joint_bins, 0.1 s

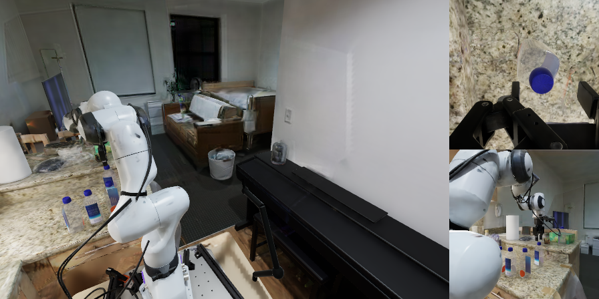R joints 12 27 0 -85 0 110 -77, 670 147 205, -2 0 -100, -100 0 2, 66. Camera -576 45 757, 80 -43 -41, -47 -88 0

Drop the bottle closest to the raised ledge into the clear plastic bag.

128 129 128 126 128 130 128 189
